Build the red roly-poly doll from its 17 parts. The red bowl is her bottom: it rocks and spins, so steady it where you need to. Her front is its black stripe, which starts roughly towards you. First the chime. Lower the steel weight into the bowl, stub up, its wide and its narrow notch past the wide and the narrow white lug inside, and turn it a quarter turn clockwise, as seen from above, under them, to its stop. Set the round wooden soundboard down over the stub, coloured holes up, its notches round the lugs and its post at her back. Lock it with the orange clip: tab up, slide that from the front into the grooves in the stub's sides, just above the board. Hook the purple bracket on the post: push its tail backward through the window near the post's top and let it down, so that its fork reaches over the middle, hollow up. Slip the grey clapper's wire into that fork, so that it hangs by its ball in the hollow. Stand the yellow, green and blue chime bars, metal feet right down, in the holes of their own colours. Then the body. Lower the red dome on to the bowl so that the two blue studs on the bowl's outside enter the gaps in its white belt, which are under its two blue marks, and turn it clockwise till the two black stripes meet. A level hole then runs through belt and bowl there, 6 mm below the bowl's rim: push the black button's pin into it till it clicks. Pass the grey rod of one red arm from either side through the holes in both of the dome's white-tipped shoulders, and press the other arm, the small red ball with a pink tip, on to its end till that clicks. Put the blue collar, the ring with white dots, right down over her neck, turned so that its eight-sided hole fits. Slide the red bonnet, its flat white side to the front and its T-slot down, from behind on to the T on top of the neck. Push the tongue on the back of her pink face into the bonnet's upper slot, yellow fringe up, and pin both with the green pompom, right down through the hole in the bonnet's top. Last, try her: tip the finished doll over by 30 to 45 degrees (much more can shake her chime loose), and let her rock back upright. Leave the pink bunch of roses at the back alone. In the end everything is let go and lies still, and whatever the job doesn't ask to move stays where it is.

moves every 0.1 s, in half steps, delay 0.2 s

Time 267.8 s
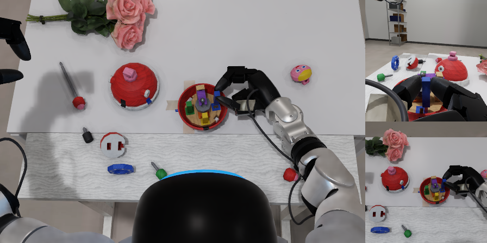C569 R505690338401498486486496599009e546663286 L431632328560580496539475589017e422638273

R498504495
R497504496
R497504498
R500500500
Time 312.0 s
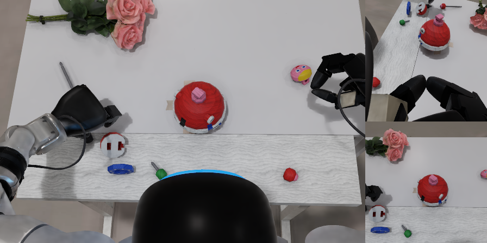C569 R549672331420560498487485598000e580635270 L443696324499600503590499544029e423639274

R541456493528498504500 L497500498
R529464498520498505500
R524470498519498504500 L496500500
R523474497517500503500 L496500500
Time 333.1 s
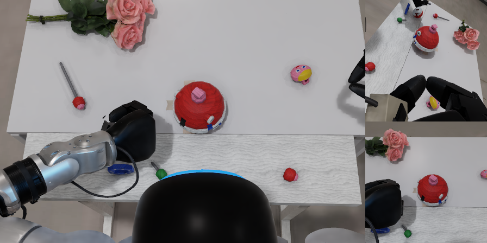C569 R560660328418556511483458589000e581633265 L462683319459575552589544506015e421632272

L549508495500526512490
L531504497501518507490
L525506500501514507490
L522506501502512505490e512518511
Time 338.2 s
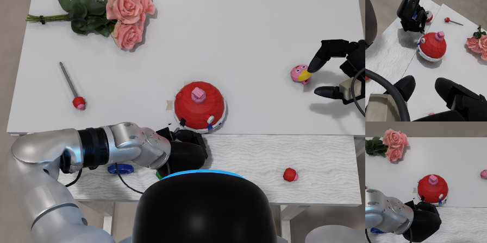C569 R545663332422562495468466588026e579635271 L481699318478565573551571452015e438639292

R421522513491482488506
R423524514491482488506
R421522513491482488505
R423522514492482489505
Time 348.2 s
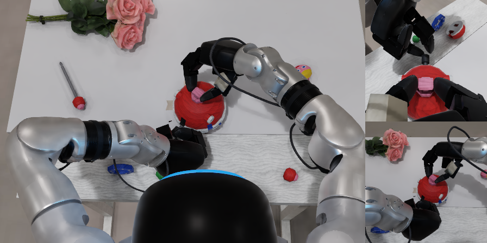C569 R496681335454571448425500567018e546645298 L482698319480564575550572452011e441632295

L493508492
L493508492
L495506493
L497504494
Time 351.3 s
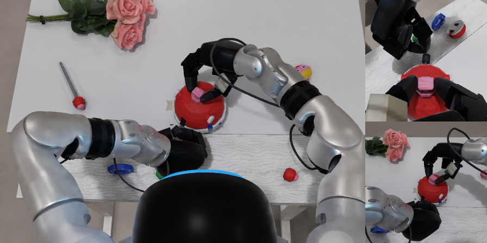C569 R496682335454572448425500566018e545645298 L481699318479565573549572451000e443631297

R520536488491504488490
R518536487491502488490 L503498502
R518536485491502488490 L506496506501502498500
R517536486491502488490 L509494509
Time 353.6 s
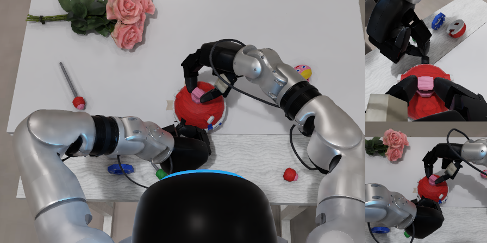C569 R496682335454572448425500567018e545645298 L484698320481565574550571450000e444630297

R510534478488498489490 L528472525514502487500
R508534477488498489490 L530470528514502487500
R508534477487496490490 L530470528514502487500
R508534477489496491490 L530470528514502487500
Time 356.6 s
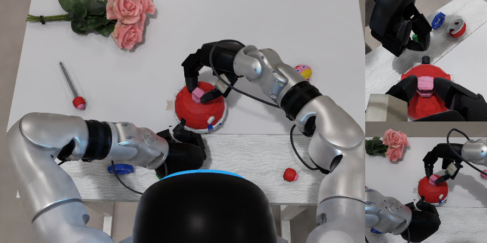C569 R496682335454572448426501567018e546645298 L481698317480565574550571451000e442630296

R504506497 L496504495e505494503
R504506497 L497502496
R504506497
R504506497
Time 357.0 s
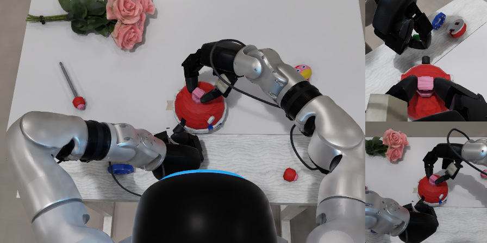C569 R496682335454572448425501567018e546645298 L480699317480565573549572450000e442629296

R504506497
R504506497
R504504497
R504504497
R498496499500500500514 L498496499501488494540
R496488503503500504511 L495492497502476485540
R496486503503500504513 L490490501503468479537
R496484503503500504510 L488488505503466474524
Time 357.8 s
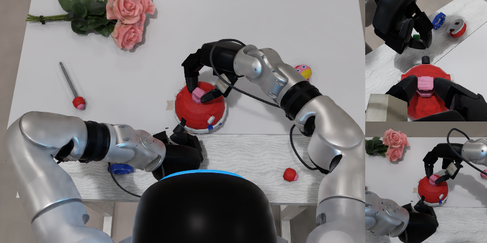C569 R496682335454572448426501567018e546645298 L479699316479565573550571451003e442629296

R498490503512500495510 L480490512503466474516
R500494504520500488508 L472492517503466474511
R499494506530498480507 L462494522503466474508
R497490505532498475506 L454496529505466475506
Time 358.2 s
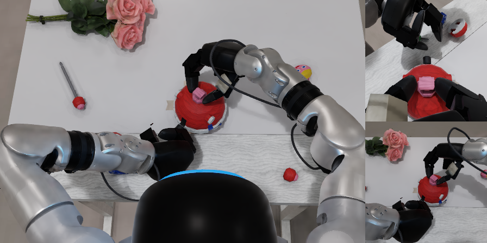C569 R496682335455573448426502567023e547645298 L475697317473568568569563465033e435631292

R495490504533500473506 L440496538505466475505
R496490503535500474505 L434498541505466475505
R495490504534500476505 L429500545504466477505
R495490504534498476505 L428502547505468478505
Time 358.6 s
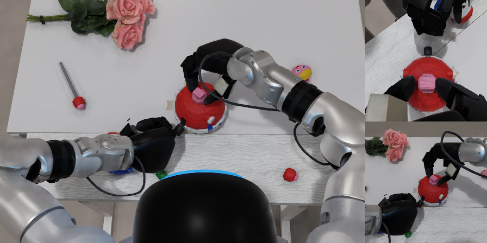C569 R497682335468586461426503567024e549642299 L466697321469572563583552481035e430631287

R495490504525498484505 L446500536504476484505
R497492505524498486505 L446502536503478486500
R497492505523500488505 L447502533503478486500
R497492505523500488505 L443504532503476486500
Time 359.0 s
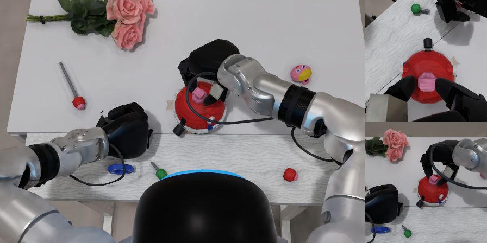C569 R497682335480595474426503567025e549639299 L456698327468575558591542496036e427633284

R497492505516498493505 L461500524503484490500
R497492505512498495505 L468500521504486493500
R495492504512498495505 L471502518502488492500
R495492504512498495505 L471504516501488494500
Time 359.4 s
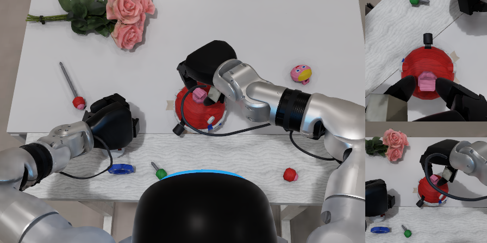C569 R497682335487598482426502568025e549638300 L449699331468577556593535506036e427634283

R495492504511498497505 L473502515501488494500
R495492504508498498505 L478504511500490496500
R495492504508498498505 L479504509500490496500
R495492504508498498505 L478504511500490496500
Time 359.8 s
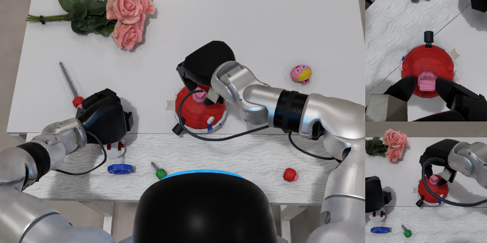C569 R497682335490598486427502568025e548638300 L445699334468578554594531511036e427636283

R496492503508498498500 L478504511500490496500
R496494503509498496500 L483502506501494498500
R496494503512498495500 L487502502
R496494503509500496496 L491502500
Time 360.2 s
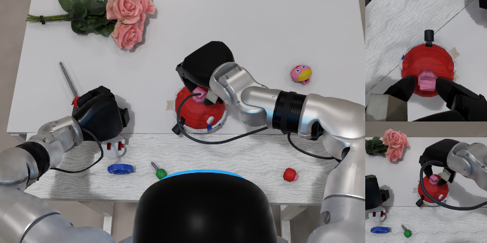C569 R497682335492599488426502568025e548638300 L443700335468578553595528515036e427637283

R496494503505500498500 L491500500
R496494503504500500474 L493500501
R496494503503498502475 L493500501
R496494503503498502485 L495500502
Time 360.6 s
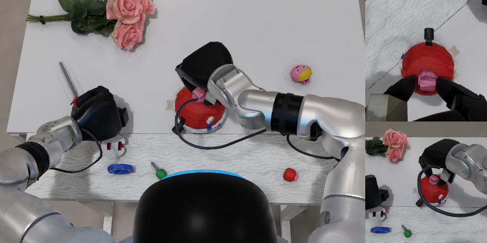C569 R497682335494599491427502568022e548637300 L443700335468579553595528516036e428637283

R496494503503498502485 L495500502
R498496503502500501485 L495500502
R498496503
R498496503
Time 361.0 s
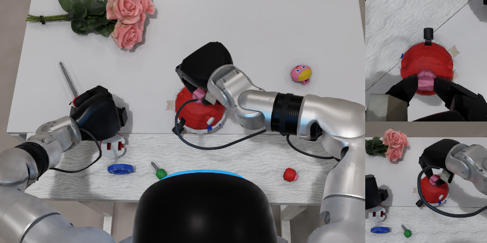C569 R497682335495599492426502568018e548637300 L442700335467578553595528517036e427637283

R498496503
R498496503
R498496503
hold
hold
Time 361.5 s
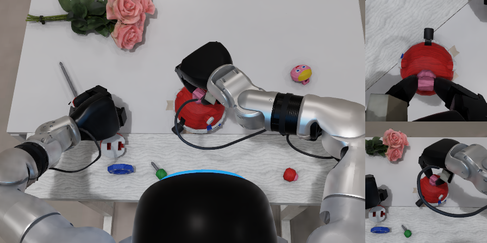C569 R497682335495600492426502567018e548637300 L442700335467578553594528517036e427637282

R499498502502496501490 L491500504499488493500
R500498500502490501490 L482500508500476484500
R500498500502482501490 L471500516501466478500
R502500501501478498490 L468498521502466476500
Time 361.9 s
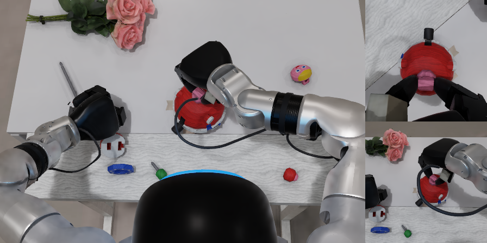C569 R496681335494599492425501566018e548637300 L441700335467579552594526520036e427638282

R503502502501474498490 L466504524504466477500
R503502502501474498490 L468508524503470479500
R504502500501478498490 L475510520503476483500
R502502501501478498490 L479510518502482488500
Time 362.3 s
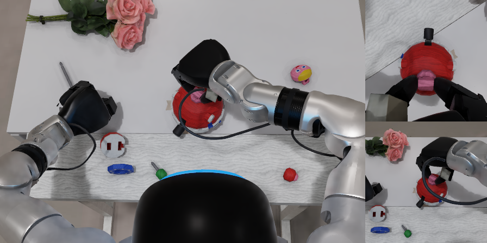C569 R496681335495600492417500556018e548636300 L436701338468583546591514538036e428641282

R504502500498480499490 L483512514502486492500
R504502500498480499490 L486512513501488494500
R503502499498484499490 L486510508500490496500
R502502501501480498490 L489512508500492496500
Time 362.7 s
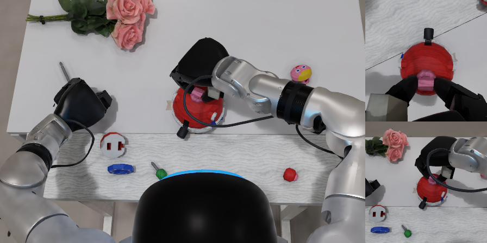C569 R496681336496600491410500545018e548636300 L433703341470585544588506548036e431645283

R502502501500476500490 L489512508500492496500
R503502499498476499490 L492512507500492496500
R503502499498474499490 L489506503501494498500
R503502499498472499490 L492502502
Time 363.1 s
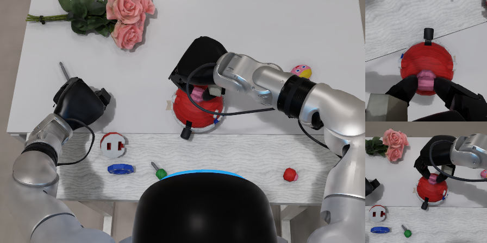C569 R496681336497600491406500533018e547635300 L432706343471586542586503552036e435649284

R503502499498470499490 L496500500
R504502500498472499490 L500500500
R504502500498480499490
R504502500497486501490
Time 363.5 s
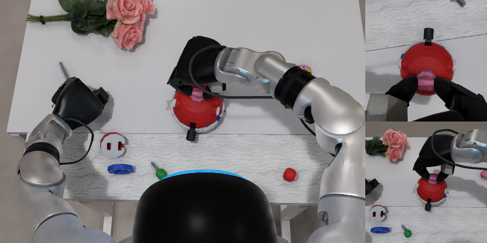C569 R496681336500600491401501515018e544635301 L431706343471586542585502553036e436650284

R506502501498492499490 L496498500
hold
hold
hold
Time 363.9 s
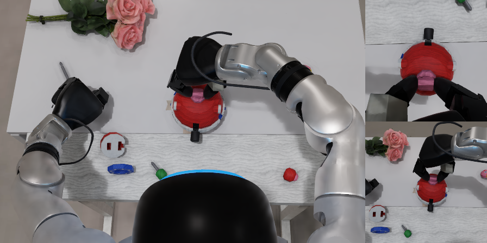C569 R496681336501600491400501506018e541635302 L431706343471586542584502554036e436650284

hold
hold
hold
hold
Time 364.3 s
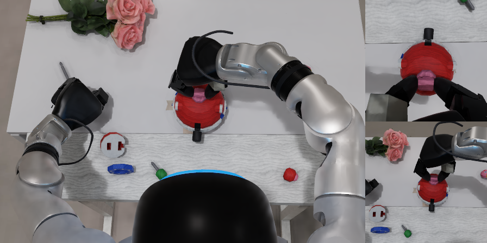C569 R496682336502600491400502506018e541635302 L431706343471586542584503553036e436650284

hold
L500500500500500500462
L500500500500500500462
L500500500500500500474
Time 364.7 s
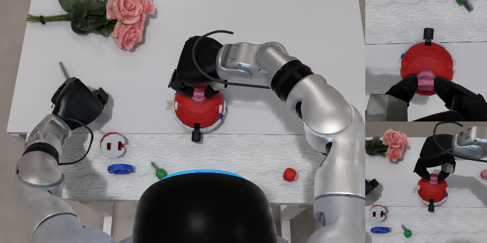C569 R496681336501600491400501506018e541635302 L431706343471586542585503553032e436650284

L500500500500500500481
L502500501500500500481
L500500500500500500481
R500500500 L499486497
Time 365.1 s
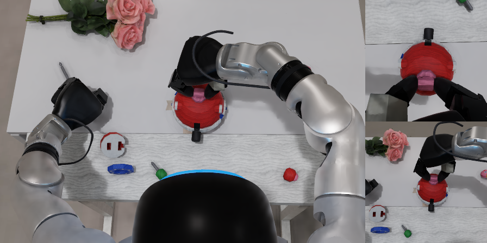C569 R496681336501600491400501506018e541635302 L431706343471586542584503553023e435649284

R500500500501500498490 L498470495500502500490
R499500497502500497490 L488464473500504500490
R499500497503500495490 L486470451499508497490
R499502497 L479482435499508497490
R498504499 L482494437499508497490
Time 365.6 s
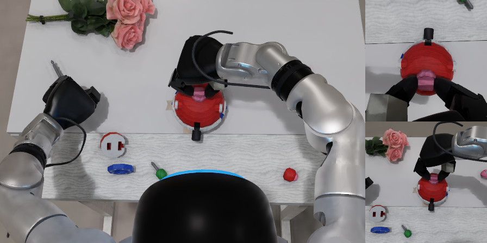C569 R496681336502600491400502507018e541635302 L427701340470585542584503554023e430644281

R500504500 L486500447499508497490
L490500465501506498490
L492506470
R500504500 L492512473
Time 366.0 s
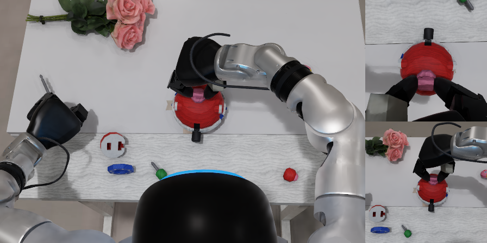C569 R496681336503600492400503506018e541635302 L423699330472586542585502552023e423639275

R499504497 L490514474500504500490
R499504497 L491512479
L489510482
L491510483
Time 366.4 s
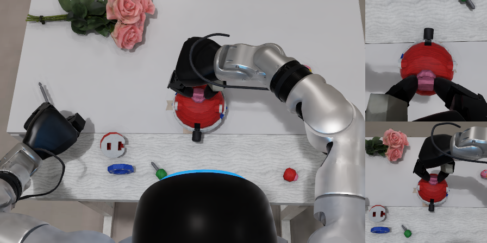C569 R496682336503600492400504506018e541635302 L422700326473586543586501550023e422639273

L492512482499504502490
L492512482
L495512484
L497508489
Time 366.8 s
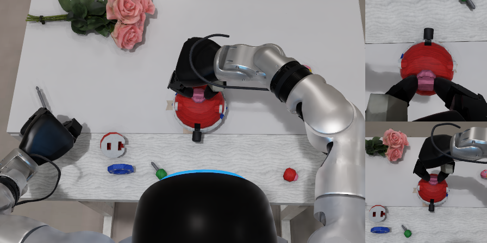C569 R496682336503600492400504506018e541635302 L420701324473586544587502549023e422640272

L499506493
L499506493
L501506494
L501506494
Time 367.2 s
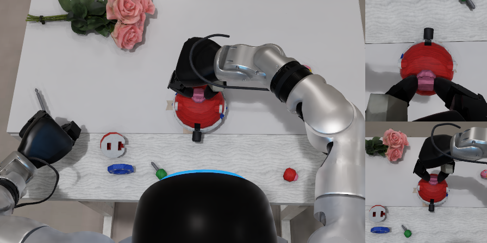C569 R496682336503600492400504506018e541635302 L419702323473585544587502549023e422640272

L500504496
L499502497
hold
hold
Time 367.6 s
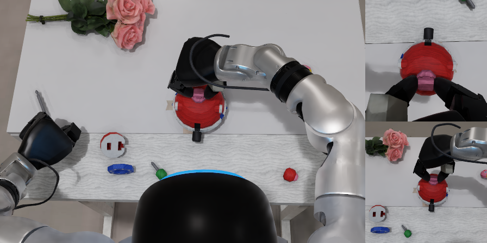C569 R496682336503600492400504507018e541635302 L419702322473586544587502549023e422641272

hold
L500506500
L498512499
L497516501500502500490
L495510502
L495510502
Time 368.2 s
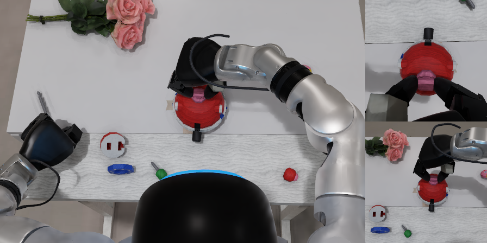C569 R496682336503600492400504507018e541635302 L419704322474586544588502548023e423642272

L493512501499502502490
L496512500
L494504499
L495502497
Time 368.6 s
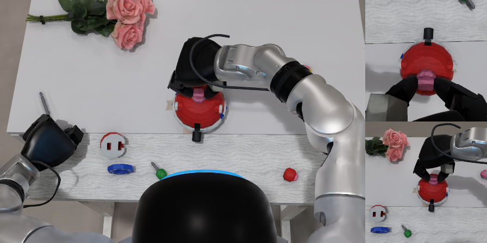C569 R496682336503600492400503507018e541635302 L419706323474586545588502547023e424644272

hold
hold
hold
hold
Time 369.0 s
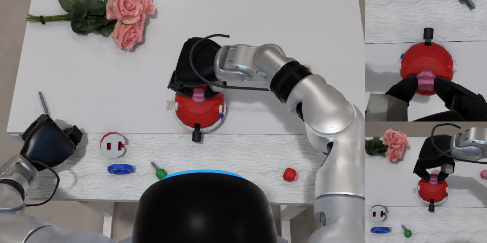C569 R496682336503600492400503507018e541635302 L419706323474586545589503546023e425645273

L499502497498498499519
L499502497498498499519
L500494496498498499515
L503486495500500500510
L507478492502500501508
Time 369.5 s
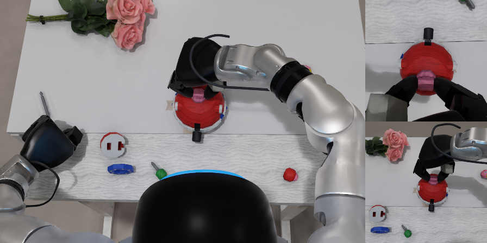C569 R496682336503600492400503507018e541635302 L419706322474586544588503547027e424645272

L511476492503502499506
L514474492503502499505
L515474490503502499505
L512480495502502501505
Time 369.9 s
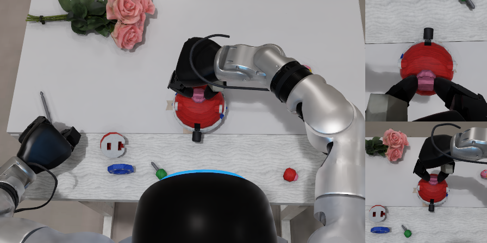C569 R496682336503600492400503507018e541635302 L419703320474586543588503548031e422641271

L509490500502502501505
L507496504
L503496504
L504496505
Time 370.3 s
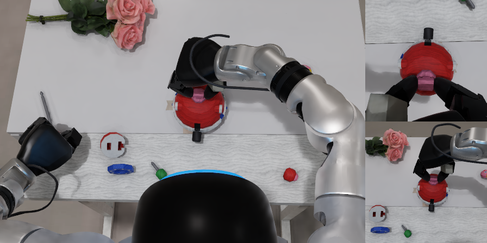C569 R496682336503600492400503507018e541635302 L420701319474586543588503548032e420637270

L502496505
L503496504
L501496503
L501496503
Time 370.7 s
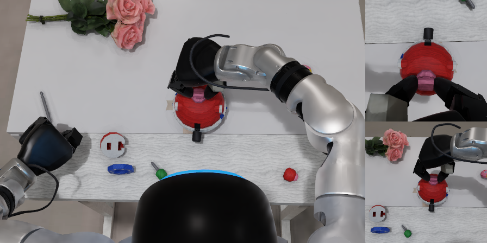C569 R496682336503600492400503507018e541635302 L420701319474586543588503548032e420637270

hold
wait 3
L516480484
L534460468
L543466464501502498500
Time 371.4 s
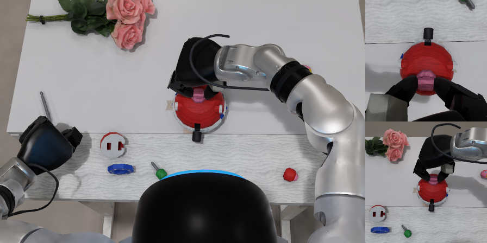C569 R496682336503600492400503507018e541635302 L420700319473586544588503548032e420636269

L545488468498504495500
L535502474
L522502478
L520502481
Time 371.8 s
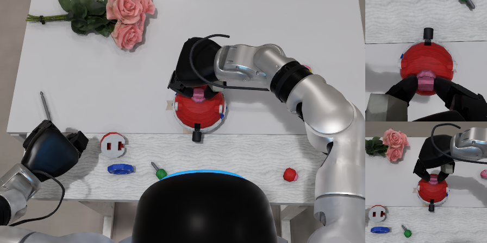C569 R496682336503600492400503507018e541635302 L426694315474585545588502547032e418630266

L517502482
L517502482
L515504481
L513504484
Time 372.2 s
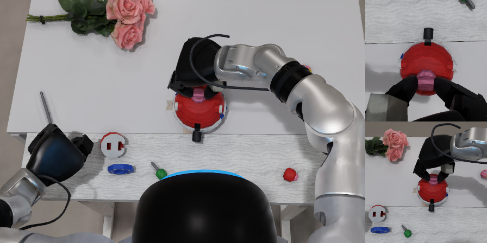C569 R496682336503600492400503507018e541635302 L429694313474585545588502547032e418630265

L510504487
L506506490
L503506490
L502506492
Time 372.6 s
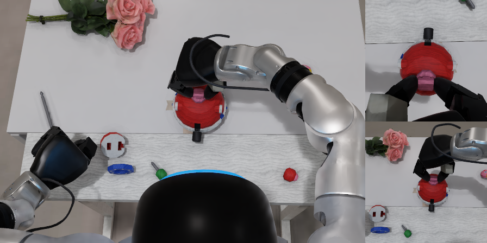C569 R496682336503600492400503507018e541635302 L430693311474585545588502547032e418629265

L502506492
L502506492
L502506492
L503504495
L502502497
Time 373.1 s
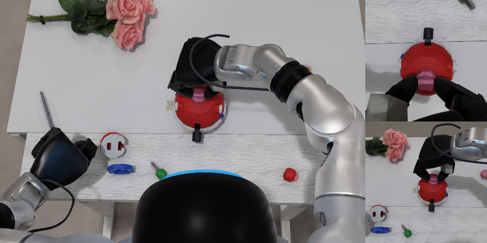C569 R496682336503600492400503507018e541635302 L430694311474586545588502547032e418629264

hold
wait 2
L499502502504488493508
L496502503508476486508
L493500508512464479507
